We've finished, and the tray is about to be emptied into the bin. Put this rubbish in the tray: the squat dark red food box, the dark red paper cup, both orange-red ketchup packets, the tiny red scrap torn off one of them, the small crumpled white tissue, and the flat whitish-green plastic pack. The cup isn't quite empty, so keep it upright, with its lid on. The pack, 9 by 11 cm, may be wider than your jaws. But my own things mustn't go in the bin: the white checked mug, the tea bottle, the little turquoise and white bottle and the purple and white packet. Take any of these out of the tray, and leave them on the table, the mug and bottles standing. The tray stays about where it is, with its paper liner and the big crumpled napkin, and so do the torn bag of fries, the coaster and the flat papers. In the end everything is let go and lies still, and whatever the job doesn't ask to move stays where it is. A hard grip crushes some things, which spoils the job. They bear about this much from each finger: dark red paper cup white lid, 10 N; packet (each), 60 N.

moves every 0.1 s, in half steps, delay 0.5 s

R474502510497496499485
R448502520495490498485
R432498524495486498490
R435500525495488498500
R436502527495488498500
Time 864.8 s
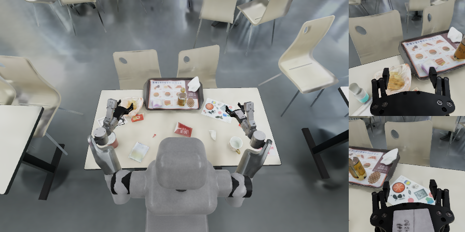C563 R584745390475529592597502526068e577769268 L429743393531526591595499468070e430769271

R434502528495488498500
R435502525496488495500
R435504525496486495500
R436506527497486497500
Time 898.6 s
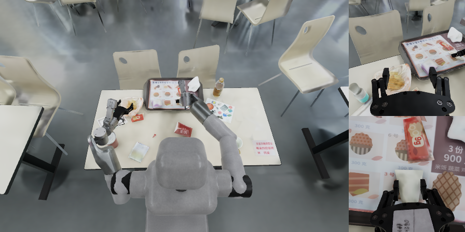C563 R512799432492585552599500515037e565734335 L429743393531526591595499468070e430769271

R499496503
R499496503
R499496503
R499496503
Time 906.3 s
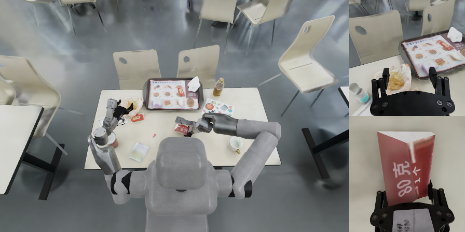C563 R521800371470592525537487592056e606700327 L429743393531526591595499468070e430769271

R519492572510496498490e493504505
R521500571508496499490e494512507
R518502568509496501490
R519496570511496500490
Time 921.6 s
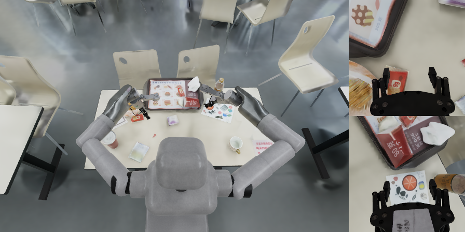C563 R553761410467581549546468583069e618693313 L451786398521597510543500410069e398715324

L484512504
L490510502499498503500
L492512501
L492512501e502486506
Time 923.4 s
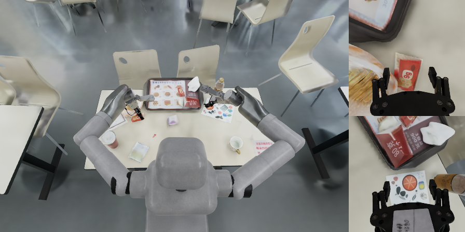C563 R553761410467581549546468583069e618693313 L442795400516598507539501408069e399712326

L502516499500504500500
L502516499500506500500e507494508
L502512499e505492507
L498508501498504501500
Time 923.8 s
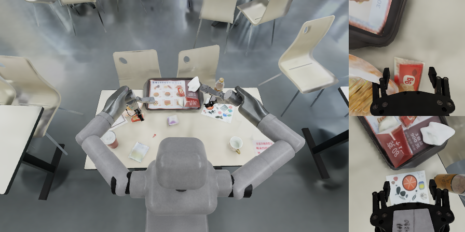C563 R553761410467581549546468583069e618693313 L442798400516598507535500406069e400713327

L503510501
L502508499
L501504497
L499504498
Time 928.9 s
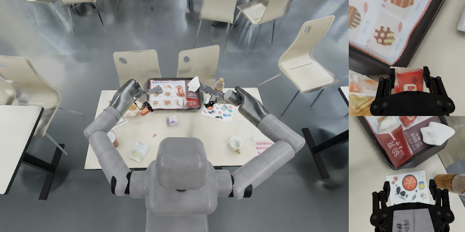C563 R553761410467581549546468583069e618693313 L461787416525595517554501416048e412713335

L522504528504488494490
L524510534506484493490
L527512530505484491490
L517506515502492495490
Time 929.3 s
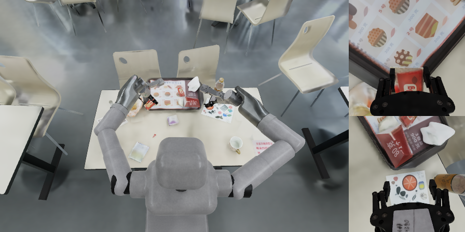C563 R553761410467581549546468583069e618693313 L467786427527593525566501425048e419716338

L507512506
L505516507501498497490
L504518505
L504516505
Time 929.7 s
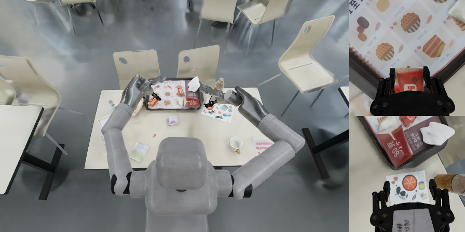C563 R553761410467581549546468583069e618693313 L472788434528591531573501432048e426719340

L504512505501498497490
L503510503
L501510504
L504510505502498499490
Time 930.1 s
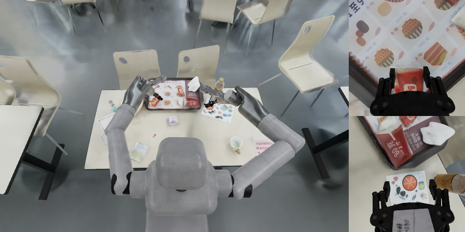C563 R553761410467581549546468583069e618693313 L472791434529590532574500433048e428721340

L503506503
hold
hold
hold
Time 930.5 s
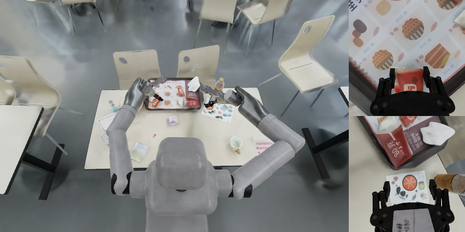C563 R553761410467581549546468583069e618693313 L473794435529590533575500434048e429722340

hold
L496480495499500498515
L489460487500500500515
L480454471501498502512
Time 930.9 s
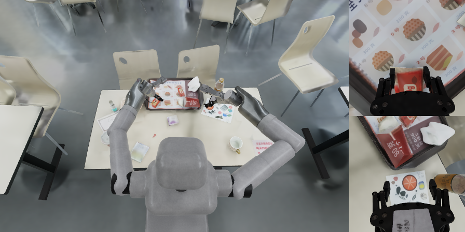C563 R553761410467581549546468583069e618693313 L473795435528590533575500434048e429723340

L481456458
L489476440
L493490432499500503500
L495500427497500503500
L498500428497500503500
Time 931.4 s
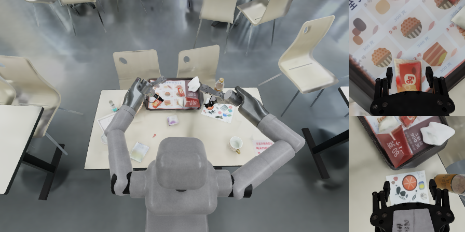C563 R553761410467581549546468583069e618693313 L472789432528590533575500434061e424723337

L493504428496498506500
L485508429497498508500
L486510430495498509500
L487514428493498509500e467476481
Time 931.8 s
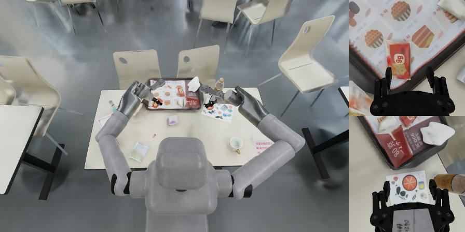C563 R553761410467581549546468583069e618693313 L471786419527591532576500435061e413725331

L486516430491496510500
L483518434488494509500
L486516430487494510500
L485512429487492511500
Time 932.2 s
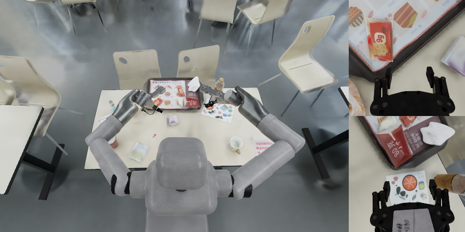C563 R553761410467581549546468583069e618693313 L470788402523593529577500437061e404723326

L489500429489492511500
L491496433488492509500e483452500
L494494462494496507500e487450505
L487490473497496508500
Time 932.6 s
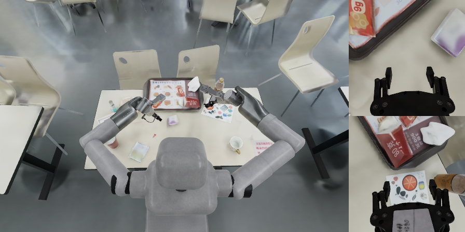C563 R553761410467581549546468583069e618693313 L468791390517596522580499440061e400720323

L492488462494494507500
L494490464493494505500
L495492476e495462504
L493502483499498503500e498462507
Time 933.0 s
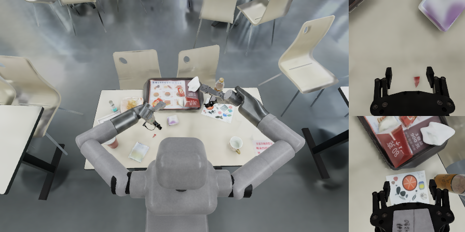C563 R553761410467581549546468583069e618693313 L468791376510598514583499445061e397715323

L490506487498498505500
L494508485
L499508487499498503500
L499508487e505482507
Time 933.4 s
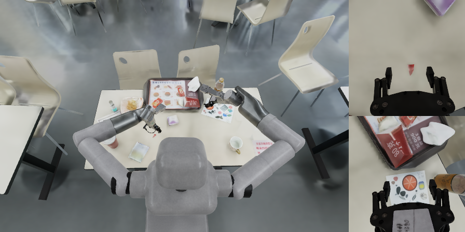C563 R553761410467581549546468583069e618693313 L467789369508599511585499448061e396709323

L499508487497498503500e506478509
L496506491
L497506493498498501500
L496502495
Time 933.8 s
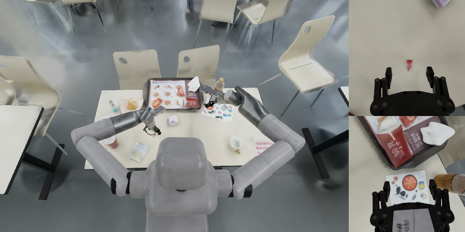C563 R553761410467581549546468583069e618693313 L467790367506599510586500449061e396706324

L497502497
hold
hold
hold
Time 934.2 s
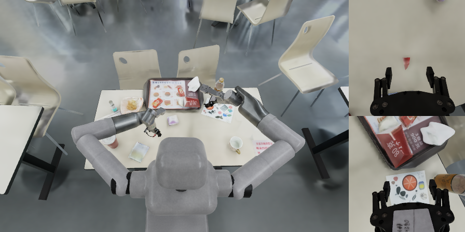C563 R553761410467581549546468583069e618693313 L467792365505600508587500450061e397704325

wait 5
L497516503501494502465
L493530505501488502465
L494536502498490501476
L498520501497494499493
L502516499
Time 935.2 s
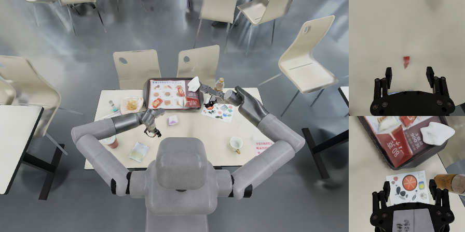C563 R553761410467581549546468583069e618693313 L467792364505600508587500451061e397705325

L503518501
L503518501
L504516499
L504514500
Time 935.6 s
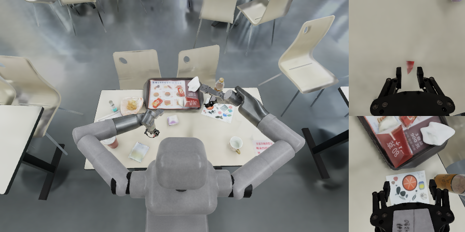C563 R553761410467581549546468583069e618693313 L465798365504600508590500457027e397707325

L504510499
L503510501
L503512501
L502510499
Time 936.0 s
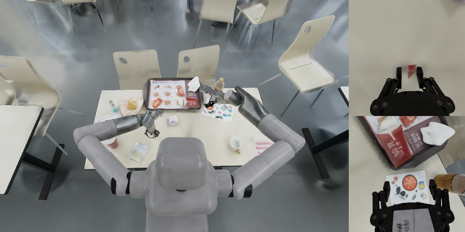C563 R553761410467581549546468583069e618693313 L465801365504600508590500457026e398708325

L501506497
L500500500
L500500500
hold
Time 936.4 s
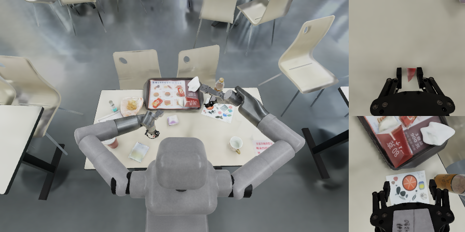C563 R553761410467581549546468583069e618693313 L465802366504600508590500457026e398709325

hold
hold
L502502499
L500504500
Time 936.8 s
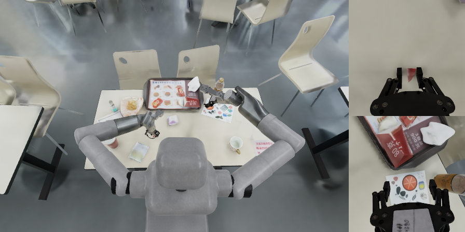C563 R553761410467581549546468583069e618693313 L465802366504600508590500457025e398709325

L500504500
L502506499
L500506500
L499506498
L499506498
L499506498
L499506496
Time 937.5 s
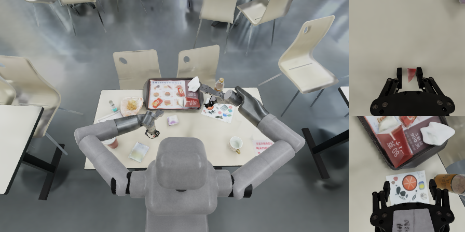C563 R553761410467581549546468583069e618693313 L465802366504600508590500457025e398709325

L499506496
L499506498
L499506498
L499506496
L499506496
L499506496
L499506498
L499506498
L499506496501500502495
L499506496501500502495
L500504496500500500495
L502504495500500500495
L502504495497500499495
L500504496497500499495
L502502495498500501495
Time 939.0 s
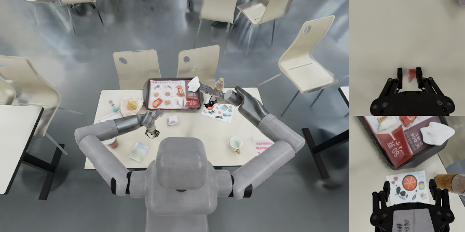C563 R553761410467581549546468583069e618693313 L465802366503600509590501457021e398709325

L502502495500500500495
L501502497500500500495
L501502497500500500495
L499502498500500500495
